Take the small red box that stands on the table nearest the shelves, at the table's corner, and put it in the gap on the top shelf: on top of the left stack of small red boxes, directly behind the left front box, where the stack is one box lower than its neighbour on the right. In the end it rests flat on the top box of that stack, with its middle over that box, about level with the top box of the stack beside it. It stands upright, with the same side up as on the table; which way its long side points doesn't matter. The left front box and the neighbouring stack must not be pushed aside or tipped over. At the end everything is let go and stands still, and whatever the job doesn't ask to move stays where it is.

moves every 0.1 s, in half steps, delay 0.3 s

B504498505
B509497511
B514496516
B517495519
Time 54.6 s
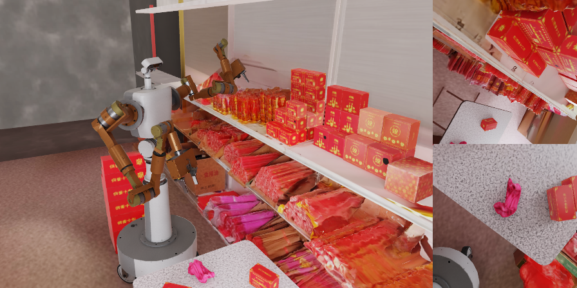C520 R473663572533593485461499408084e424674584 L542588785560577476571436470085e518584741 E500545

L502504499 B518494520
B518494521
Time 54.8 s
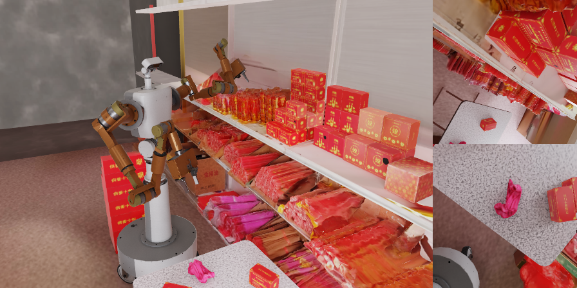C520 R475662572533593485461499408084e426674584 L542588785560577476571436471085e519584741 E500545

B518493521
B518493521
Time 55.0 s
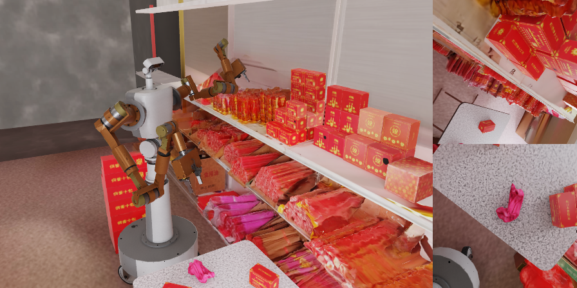C520 R480662572533593486463499407084e430674583 L543588787560577477571436472085e520584742 E500545

B518493521
B518494521
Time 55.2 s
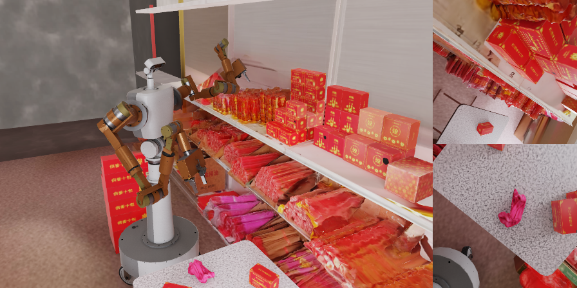C520 R485662573533593487465499406084e435674582 L543588788561577479572436474085e522584743 E500545

B518494520
B518494521
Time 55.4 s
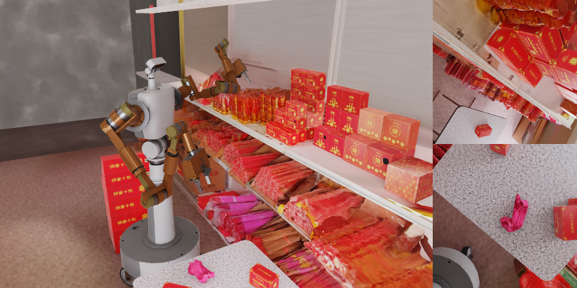C520 R490662573534593487466499406084e440674582 L544588789561577480572436475085e524584744 E500545

B518494521
B518493521
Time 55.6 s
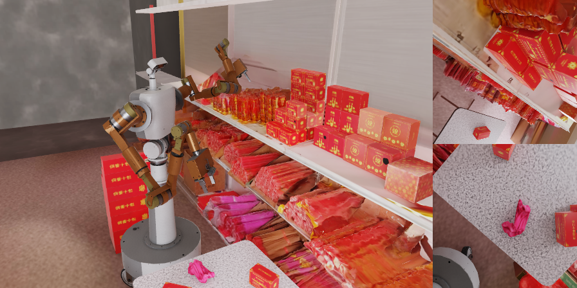C520 R495662573534593488468499405084e445674581 L545588790561577481573436476085e525584744 E500545

B518493521
B517493521
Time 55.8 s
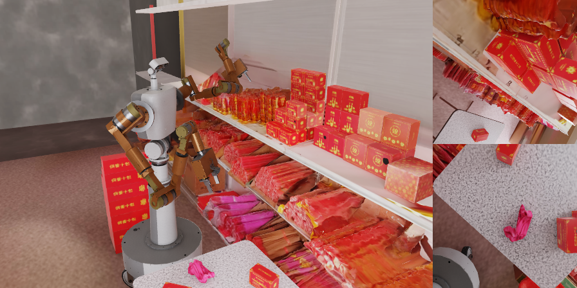C520 R500662574534593489470499405084e449674580 L546588792562577482573436478085e527584746 E500545

B517494521
B517494521
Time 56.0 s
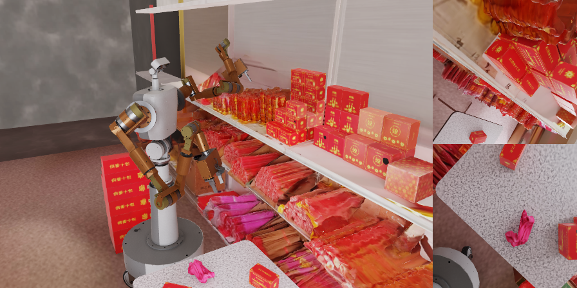C520 R505662574534593489472499404084e454674580 L546588793562577483574436479085e529584747 E500545

B518494521
B518494520
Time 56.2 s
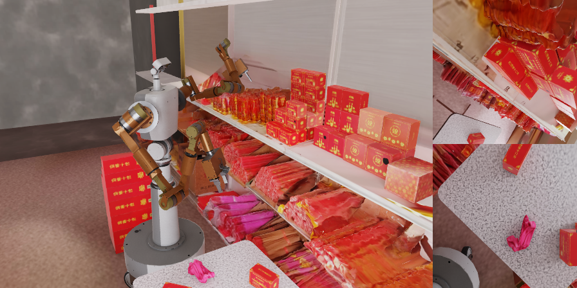C520 R510662575534593490474499403084e459674580 L547588795562577485574436481085e530584748 E500545

B518493521
B518493520
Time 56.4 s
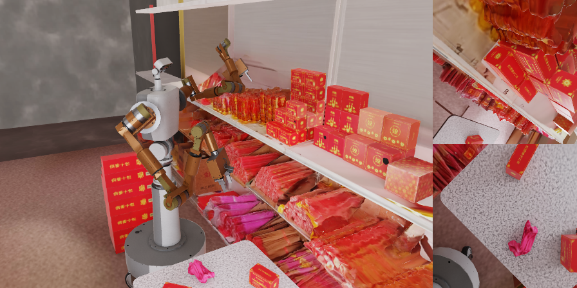C520 R515662575535593491476499403084e464674579 L547588796563577486575436482085e531584749 E500545

B518493521
B518493521
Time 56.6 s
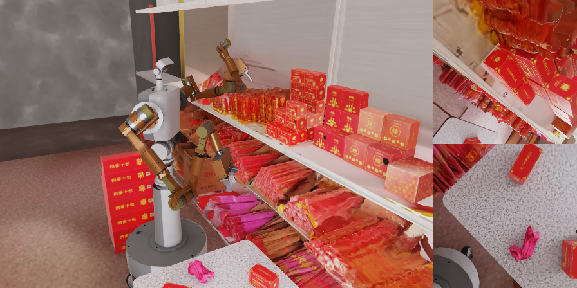C520 R519662576535593491478499402084e469674579 L548588798563577487575436484085e533584750 E500545

B518494521
B518494521
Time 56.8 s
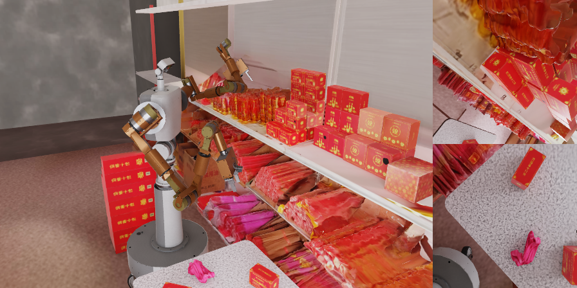C520 R524662577535593492480499402084e474674579 L549588799563577488575436485085e535584751 E500545

B517494521
B517493521
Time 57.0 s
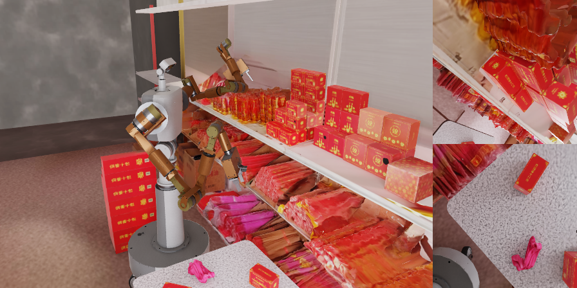C520 R529662578535593493482499402084e478674579 L549588800563577490575436487085e536584752 E500545

B517493521
B518493521
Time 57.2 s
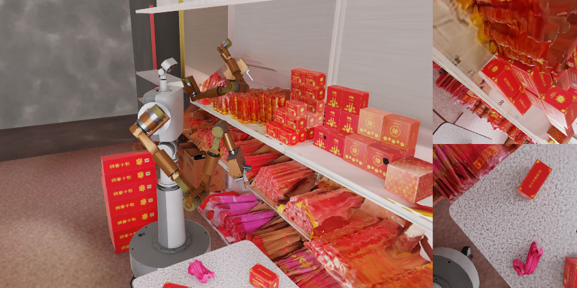C520 R534662579535593493484499401084e483674579 L550588802564577491576436488085e537584753 E500545

B518493521
B518494521
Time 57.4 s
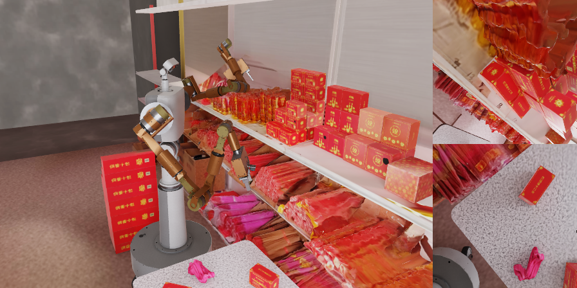C520 R539662581535593494486499401084e488674580 L550588803564577492576436490085e539584755 E500545

B518494520
B517494520
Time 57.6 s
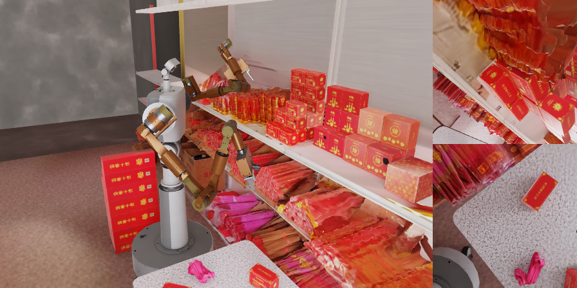C520 R544662582536593495487499401084e493674580 L550588805564577493576436491085e540584756 E500545

B517494521
B513495515
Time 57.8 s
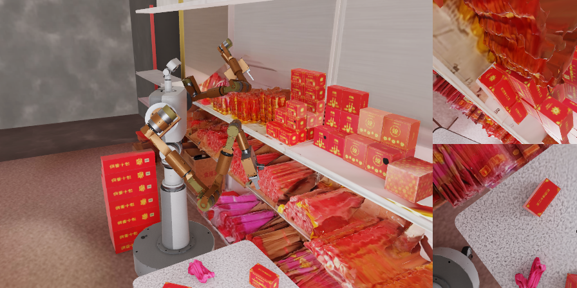C520 R549662583536593496489499401084e498674580 L551588806564577495576436493085e542584757 E500545

B508496510
hold
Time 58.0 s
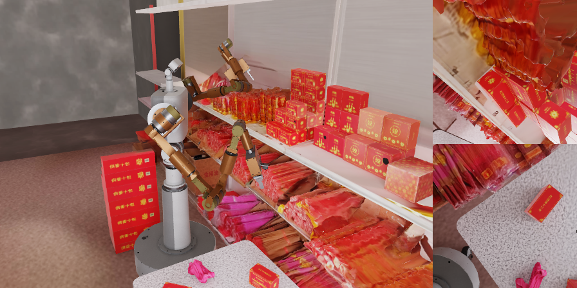C520 R553662585536593496491499400084e503674581 L551588808564577496576436494085e543584758 E500545

hold
hold
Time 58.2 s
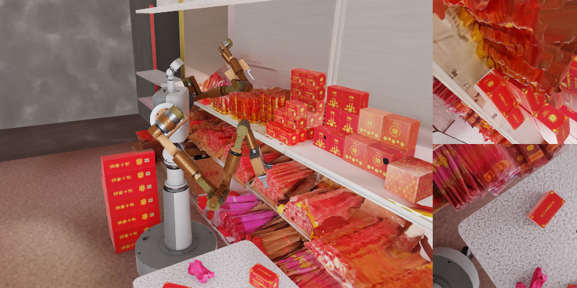C520 R557662586536593497493499400084e506674581 L551588809564577497577436495085e544584759 E500545

hold
hold
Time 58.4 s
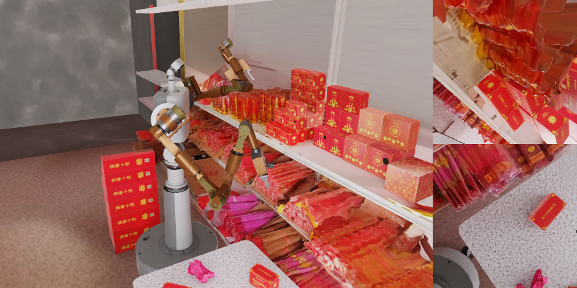C520 R558662586536593497494499400084e508674581 L551588809564577497577436496085e544584760 E500545

R504504500e498500496
R518512501498496502500e495500486
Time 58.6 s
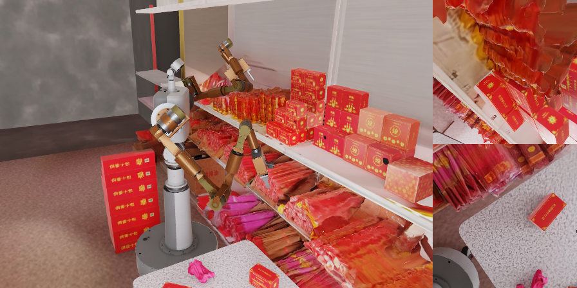C520 R558662587536593497494499400084e508674581 L551588810564577497577436496085e544584760 E500545

R534526503496492506500e495498472
R546542504496490510500e490494456
R552564504499492514500e486492445
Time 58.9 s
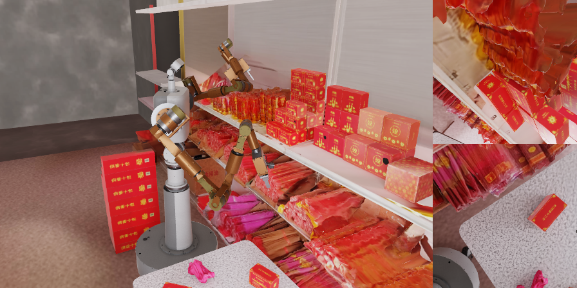C520 R560663587536593497495499400084e508674581 L551588810564577497577436496085e544584760 E500545

R550586502501494518500e479490435
R542610498503498522500e477488427
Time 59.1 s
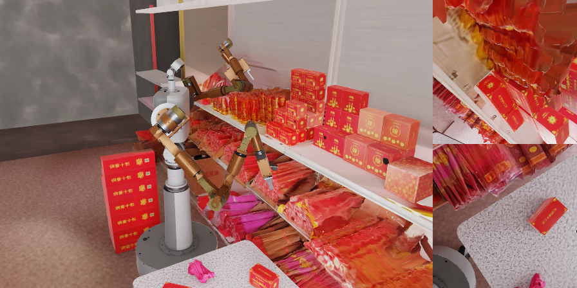C520 R564667588533594497498498400084e507674577 L551588810564577497577436496085e544584760 E500545

R530630487507506526500e473484423
R511646472511516530500e469480419
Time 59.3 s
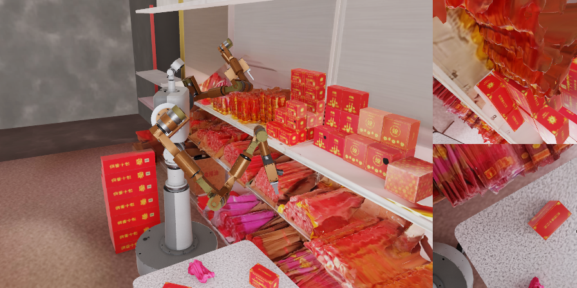C520 R570674588528596498501498400084e505673571 L551588810564577497577436496085e544584760 E500545

R494656450511526532500e467474417
R477656429511536532500e465472419
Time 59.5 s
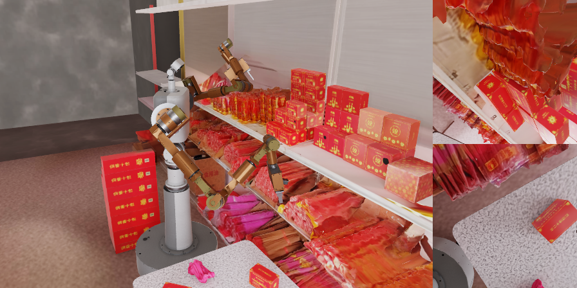C520 R574687588520598500501500400084e503672563 L551588810564577497577436496085e544584760 E500545

R464648407509546530500e463468423
R458632390505552526500e463466427
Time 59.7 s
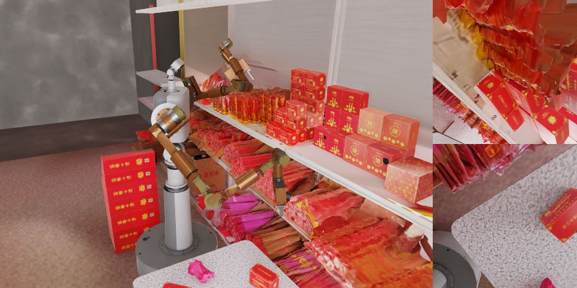C520 R575703585509600504493504400084e500669555 L551588810564577497577436496085e544584760 E500545

R455614380503554520500e466468435
R457592377499552514500e468470445
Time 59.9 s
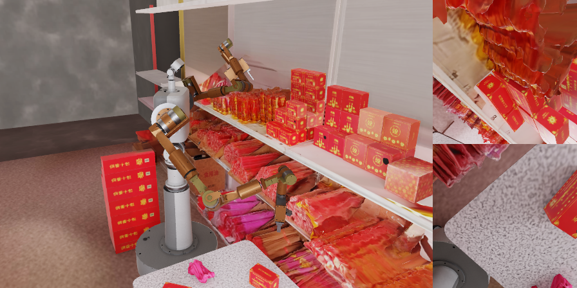C520 R572719578498600507478507403084e496666547 L551588810564577497577436496085e544584760 E500545

R462570387496544510500e474474457
R471546411496534506500e481480469
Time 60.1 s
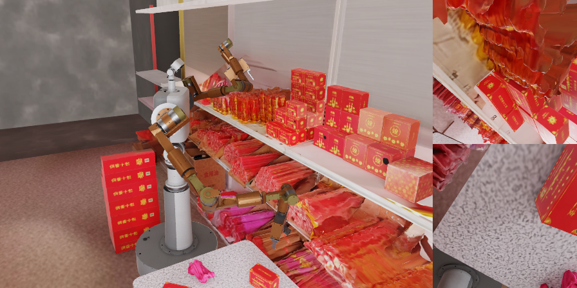C520 R568733566491599510459506409084e493663540 L551588810564577498577436496085e544584760 E500545

R482524445498522504500e489488482
R493508480500508502500e496494494
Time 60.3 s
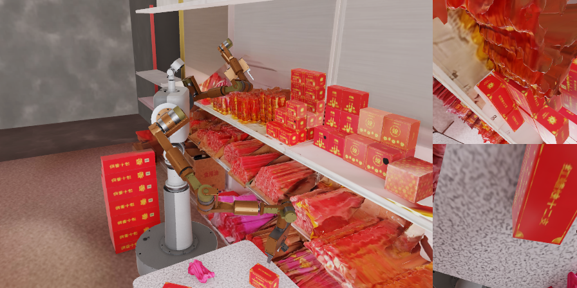C520 R564742554489599512443503418084e490660535 L551588810564577498577436496085e544584760 E500545

R498502496
hold
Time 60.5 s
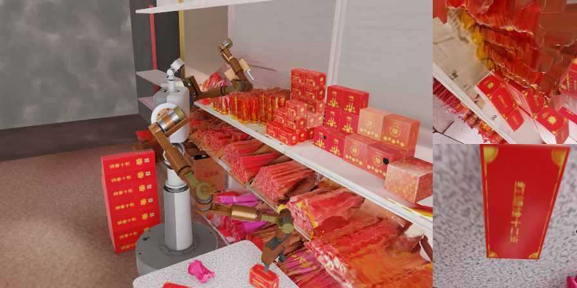C520 R561746545488599512434501425084e488658532 L551588810564577497577436496085e544584760 E500545

hold
hold
